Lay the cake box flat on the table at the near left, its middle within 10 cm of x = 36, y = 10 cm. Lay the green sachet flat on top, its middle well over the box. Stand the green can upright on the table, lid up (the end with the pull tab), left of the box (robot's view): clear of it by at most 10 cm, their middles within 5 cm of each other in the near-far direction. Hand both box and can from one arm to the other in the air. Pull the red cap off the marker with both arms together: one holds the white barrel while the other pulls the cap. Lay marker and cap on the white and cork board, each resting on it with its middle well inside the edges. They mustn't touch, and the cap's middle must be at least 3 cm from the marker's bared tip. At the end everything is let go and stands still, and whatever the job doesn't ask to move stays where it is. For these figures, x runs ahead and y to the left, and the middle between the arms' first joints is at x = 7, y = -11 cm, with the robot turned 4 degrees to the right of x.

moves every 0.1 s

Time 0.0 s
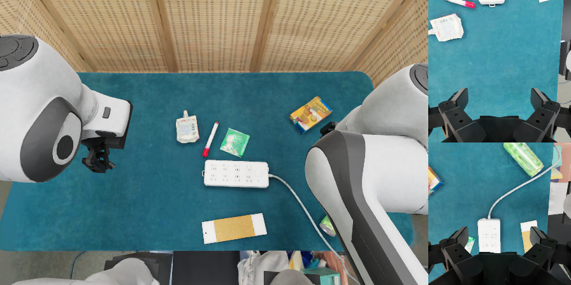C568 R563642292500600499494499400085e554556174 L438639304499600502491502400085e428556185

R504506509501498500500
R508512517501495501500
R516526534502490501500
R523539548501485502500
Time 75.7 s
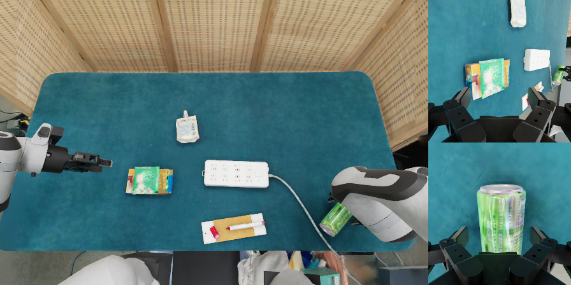C568 R603709271490599492566501425085e567551232 L415679306573568503569427498081e420550237

R502501498 L494469497496501504507
R502501498 L497483491496501503500
R502501498 L499492487495502502500
R502500498 L500494486495502502500
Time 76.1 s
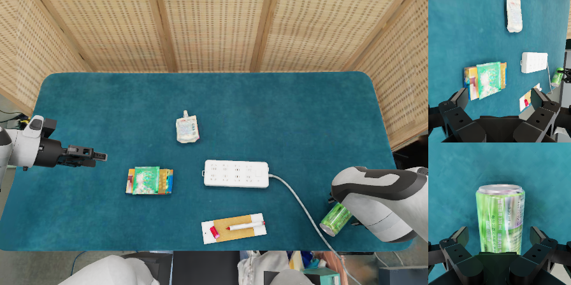C568 R603709271490599492566501425085e567551232 L414674308572570503570428497085e422549234

L500494486495502502500
L500494487495501502500
L500494487495501502500
L500494487495501502500
L500494487495501502500
L500494487495502502500
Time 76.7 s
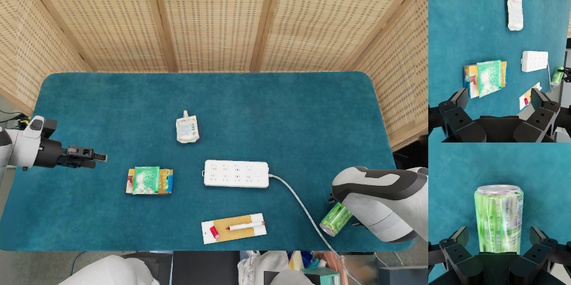C568 R604709271490599492566501425085e567551232 L414674307572570502570428499085e422549234

L500494489497501502500
L500493491498501501500
L500493491
L500493491
L500494491
L500494491
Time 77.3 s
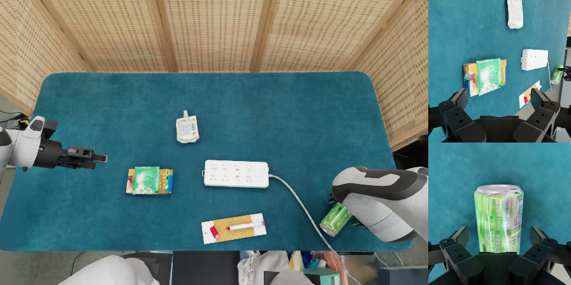C568 R604709271490599491566500425085e567551232 L414674306572570501570428499085e422549234

L499494492
L499494493
L499495493
L499495493
L500495493
L500495493
L500495493
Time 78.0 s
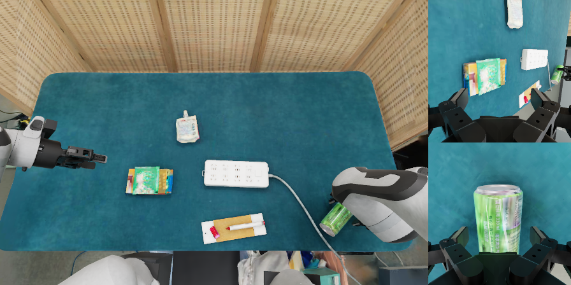C568 R604709271490599491566500425085e567551232 L414674306572570501570428499085e422549234

L499495493
L499495493
L500496494
L500497495
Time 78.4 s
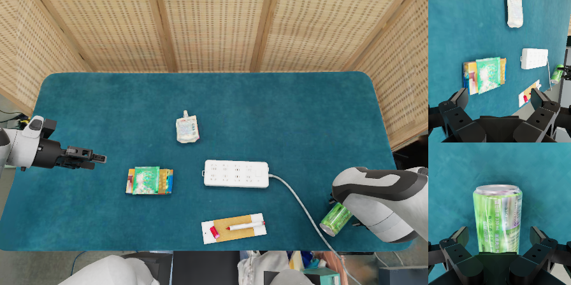C568 R604709271490599491566500425085e567551232 L414673306571570500570429499085e422549233

L500498495
L500498494
L500498494
R499500501500500500460 L500498494
R499500501500500500460 L500498495
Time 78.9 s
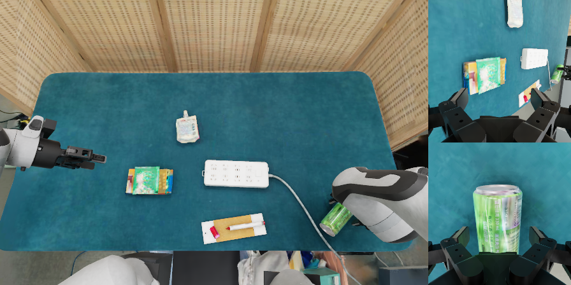C568 R604709271490599491566500425075e567551232 L414673306571570500570429499085e422549233

R499500501500500500460 L500498495
R499500501500500500460 L500498495
R499500500500500500460 L500498495
R499500501500500500460 L500499496
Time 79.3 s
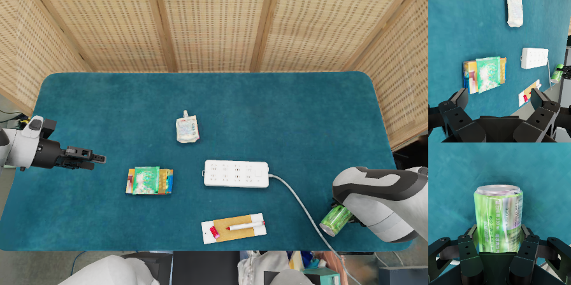C568 R604709271490599491566500425054e567551232 L413673305571570500570429499085e422549233

R499500501500499500460 L501499496
L501499496
L501499496
L500499496
L500499496
R499483500 L500499497
R499466500 L500499497
R494439504502502501490e522495378 L500499497
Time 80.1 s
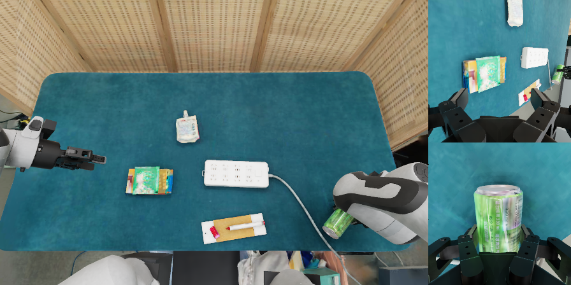C568 R605707268493598484568493427054e568551226 L414673305571570500570429499085e423549233

R488414510506504504490e516503348 L500499498
R470405520509509508490e509511348 L500499498
R455405527511511511490
R433428532509513513490
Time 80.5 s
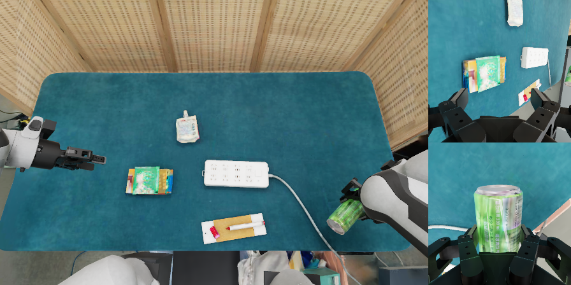C568 R598684273486598487562498421054e572551194 L414673305571570500570429499085e423549232

R418454534506515515490
R406476536503516518490
R401489536499516519490
R401494535497515519490
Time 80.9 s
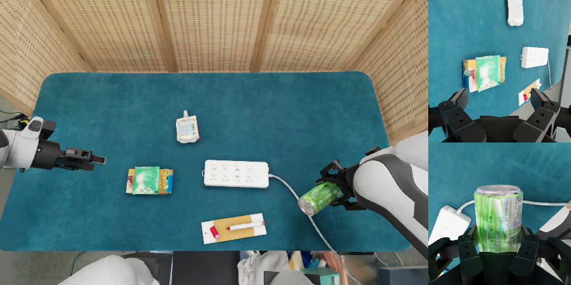C568 R573674283468594493547509412054e575554186 L414673304571570500570429499085e423549232

R404495536497516519490
R408496538496516518490
R411498539495516517490
R413498540494516517490
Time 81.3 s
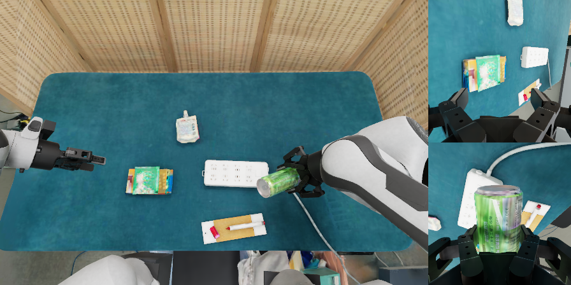C568 R544672292448586495531513406054e578553195 L414672304571571500571429499085e423549232

R415498542493516516490
R417498544492516516490 L511494503
R418498545491516516490 L522487505
R420499545491515515490 L543474510
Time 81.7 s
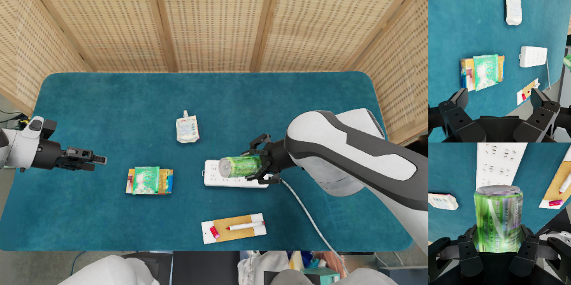C568 R517669302432573497513508401054e575550211 L416671304571570499570429500085e425548230

R422500546492513514490 L562463515
R436502541494510511490 L576455519
R448503535495507510490 L583451520
R464503529497506507490 L584450518502498500500
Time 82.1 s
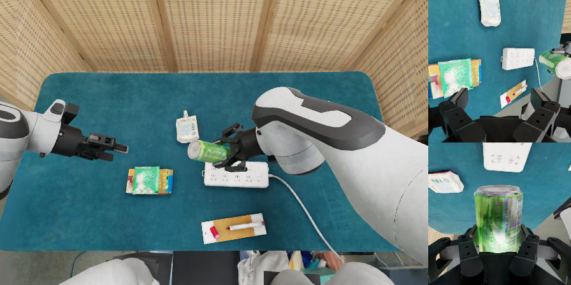C568 R497668310423564497503500400054e562549225 L436659308570571497571430500085e433548219

R474502524499505506490 L582451517502498500500
R485501518501504505490 L581453517502498499500
R491499513502503504490 L581455518502498498500
R495499510502502503490 L576478516502498498500
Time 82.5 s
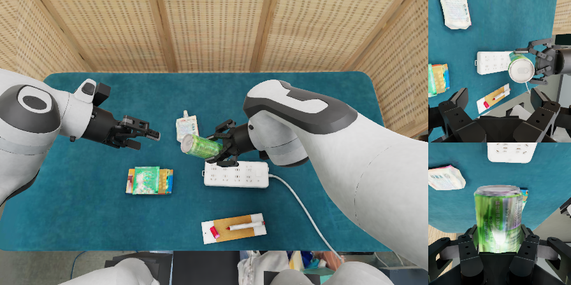C568 R493669314422562498501498400054e555550229 L460645311569573497573431500085e439549207

R496498509503502503490 L570499515503498498500
R496498508503502503490 L557518513502498497500
R496499508502502503490 L546529510501498497500
R497499508502502503490 L537533509500498496500
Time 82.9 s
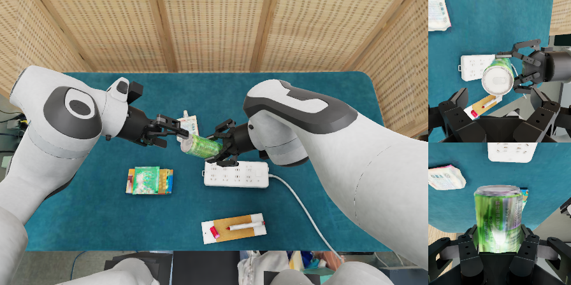C568 R493669314422562498501498400054e555550229 L476648312568573498573432499085e440550205

R497499508502502503490 L534533510500498496500
R497499508503502503490 L533532511501499496500e498495533
R496499508503502502490 L533530511501499496500
R496499508503502502490 L525522511501500497500
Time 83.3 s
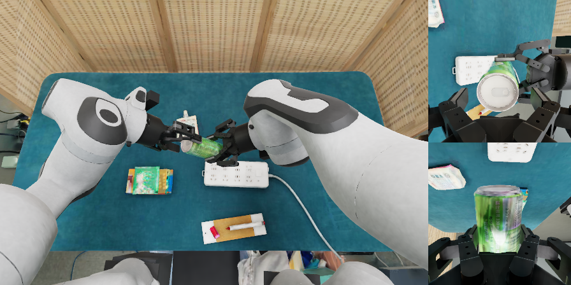C568 R493669314422562498501498400054e555550229 L483656312568573498573432501085e440549210

R496499508503502502490 L517514510502500497500
R496499508503502502490 L512507511502500496500
R496499508503502502490 L510504512503499496500
R497500507502502502490 L510503511502499496500
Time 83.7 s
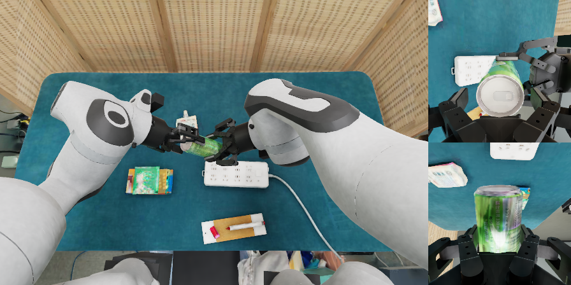C568 R493668315421561499500499400054e555550229 L484658312568573498574432501085e441549212

R498502505 L510503511502499496500
R499503503 L510503511502499496500
R499503502 L510503511502500496500
R499502502 L510504510502500496500
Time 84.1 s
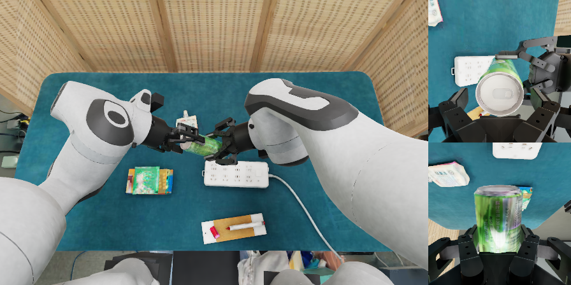C568 R493669315420560500500500400054e554550229 L484658312568573498573432501085e441549212

R499501502 L510504510502500496500
R499501502 L510504510502500496500
R499501502 L510504510502499496500
L510504510502499496500
L508504509501500497500
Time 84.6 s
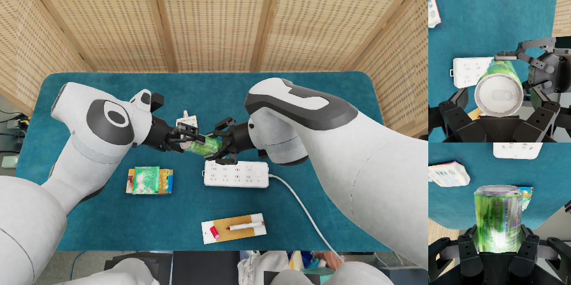C568 R492668316420560500500500400054e554550229 L485658312569573499573431501085e441549212

L508503508
L508502508
L508502508
L508502509
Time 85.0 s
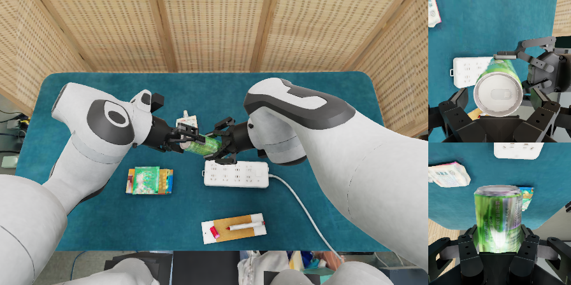C568 R492669316420561500499500400054e553550230 L485658312569572498572431501085e440549213

L508502508
L508502508
L508502509
L508502509
L508502508
L508502509
L508502509
L511503516
L515504524
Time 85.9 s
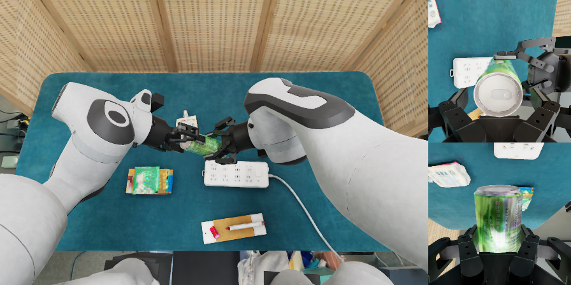C568 R492669316420560500499500400054e553550230 L485658313569573499573431501085e440549213

L515504523
L514504519
L511504514
L509503511
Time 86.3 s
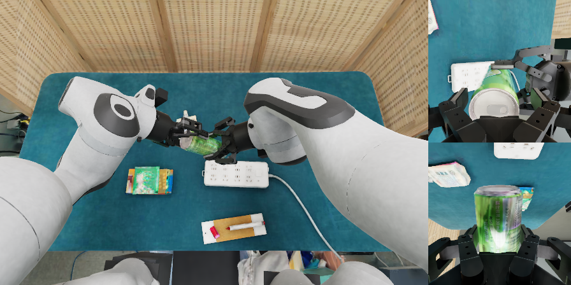C568 R492669316420560500499500400054e553550230 L487659317569572498572431500085e440548218

L507502508
L505501505
L502500502
hold
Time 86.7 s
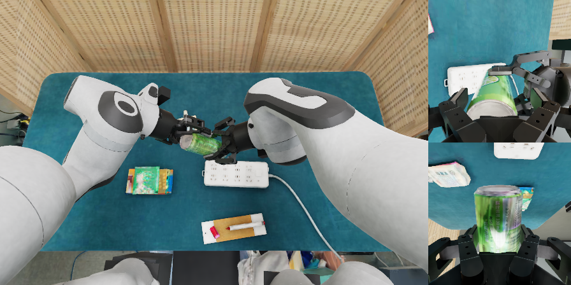C568 R492669316420560500499500400054e553550230 L489659318570571498571430500085e439548221

hold
hold
hold
hold
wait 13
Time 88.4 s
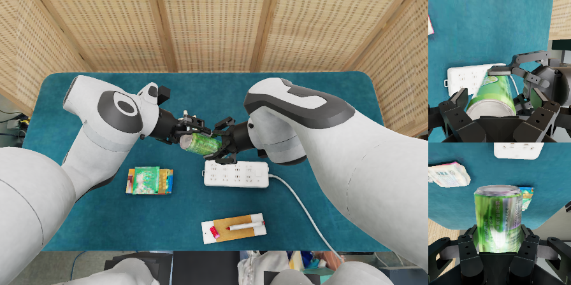C568 R492669316420560500499500400054e553550230 L489659318570571499571430500085e439548220

hold
hold
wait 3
L497501495
L494501489
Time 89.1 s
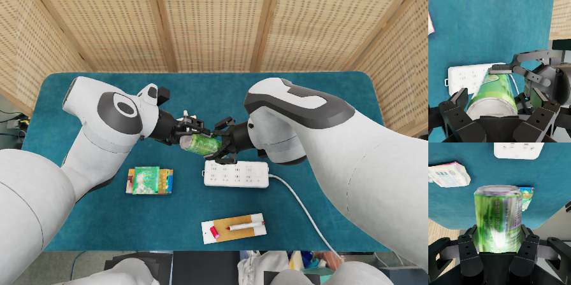C568 R492669316420560500499500400054e553550230 L488659318570571499571430500085e439548220

L494501490
L495499492
L497498495
L499497498
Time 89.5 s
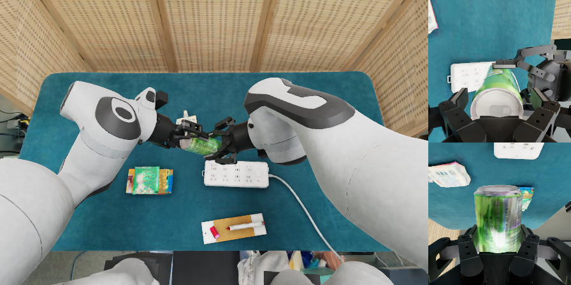C568 R492669316420560500499500400054e553550230 L487660316570572499572430500085e440548217

L499498499
L500498499
L500498499
L500498499
L500498499
L500498499
hold
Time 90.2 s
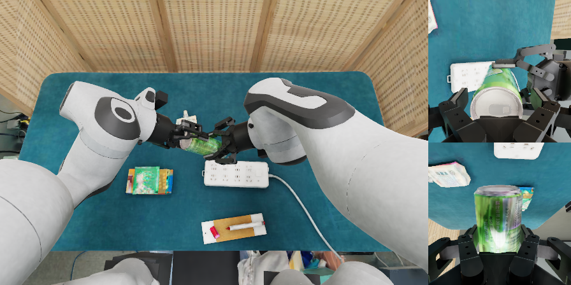C568 R492669316420560500499500400054e553550230 L487660316570572499572430500085e440548217

hold
hold
hold
hold
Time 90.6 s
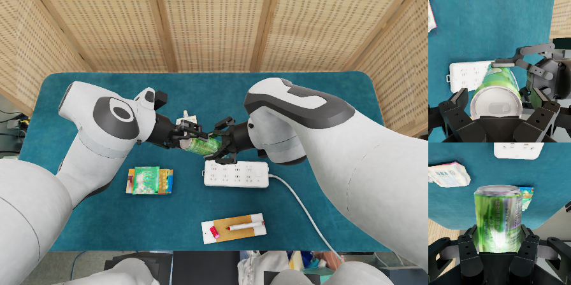C568 R492669316420560500499500400054e553550230 L487659315570571499571430500085e440548217

hold
L500500500500500500460
L500500500500500500460
L500500500500500500460
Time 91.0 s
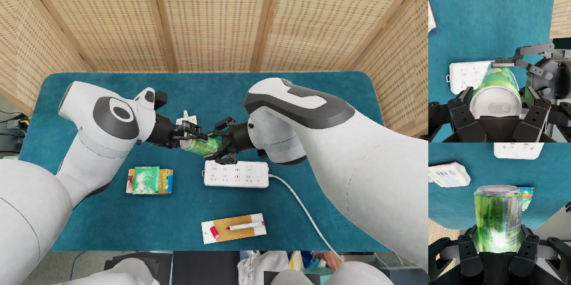C568 R492669316420560500499500400054e553550230 L487659315570571499571430500063e440548217

L500500500500500500460
L502499500500500500460
L503499500500500500460
L503499500500500500460
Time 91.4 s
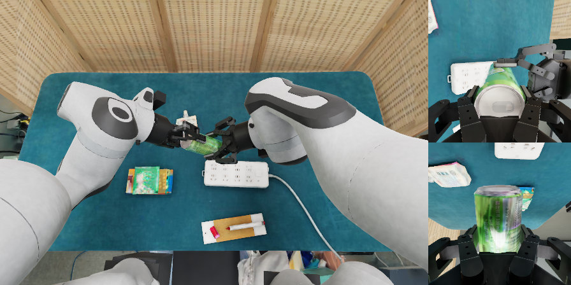C568 R493669316420560501499500400054e553550230 L486660316570571499571430500054e440548217

L503499500500500500460
L503499500
L503499500
L503499500
L503499500
R499500498500500500531 L503499500
R499500498500500500531 L503499500
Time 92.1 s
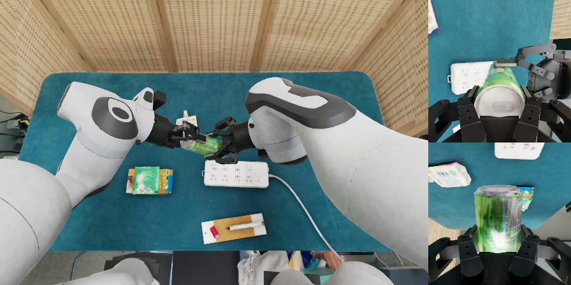C568 R492669316420560501499500400058e553550230 L486660316570571499571430500054e440548217

R499500498500500500531 L503499500
R500501499500500500523
R504504500500501499510
R505506500 L497499502
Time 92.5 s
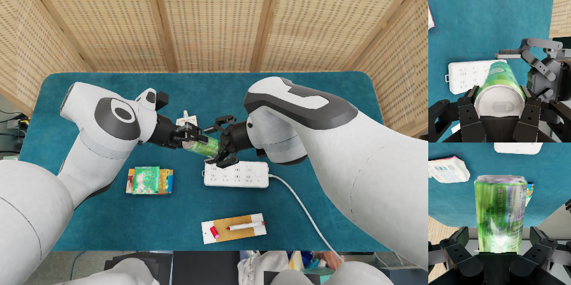C568 R491667316420559500500500400084e554550229 L488659315571571499571429499054e440548217

R505506500 L497499502
R505506500 L497499502
R505506500 L497499502
R505506500 L497499502
R505506500 L497499502
R505506500 L497500502
R517497501 L497500502
R528487502 L498500501
R542475501
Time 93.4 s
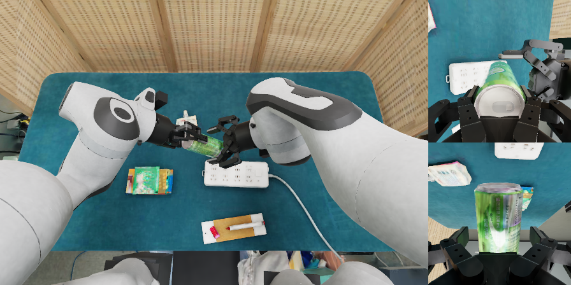C568 R495667316421561501500501400084e557550228 L487659315570571499571430500054e440548217

R553465499
R560466493 L483494500
R563471487 L468489500
R555481482 L444482498500500502490
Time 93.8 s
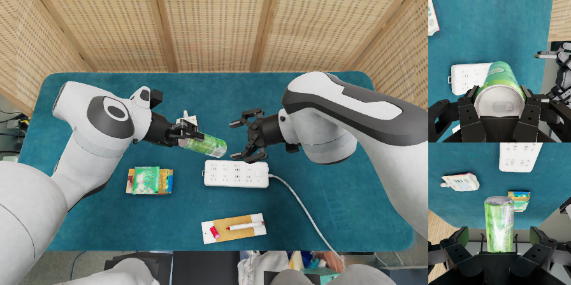C568 R512659316421561503498502400084e569549220 L483658317571570501570429501054e440548216

R546490481497499502500 L425479493499502504490
R528496485497499500500 L413488487499503510490
R514499489497498499500 L410498483499503516490
R506501492497498498500 L413512478499503522490
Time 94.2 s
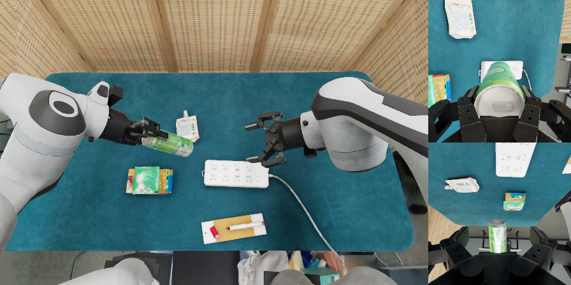C568 R520657313419559504497503400084e575550214 L457654315563577502577437502054e440549211

R503501494497498498500 L417522475499504526490
R504501495497498498500 L418529472498504529490
R504500495497498498500 L417532472498503531490
R504500495497498498500 L416532472498502532490
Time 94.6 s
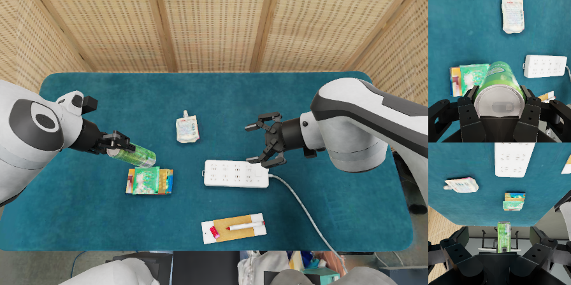C568 R520657313419559503497502400084e575550214 L432661310540592501592460501054e443550208

R504500496497498498500 L415531472498502532490
R504500496497498498500 L418533474498502531490
R504500496497498498500 L422535475498502530490
R504500496497498498500 L442540480498503523490
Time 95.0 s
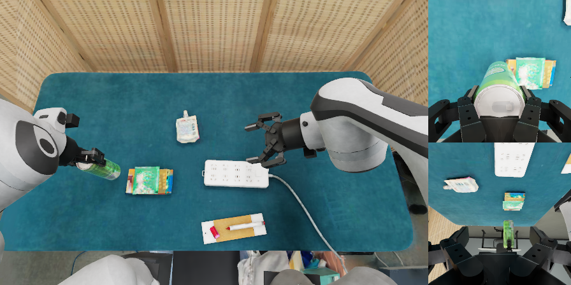C568 R520658313419559503498502400084e575550214 L407671303512599503599488502054e446550209

R504500496497498498500 L461544486498503517490
R504499498498499498500 L481546492497504510490
R504498500 L492547498496504505490
R503497501 L497536502496505502490
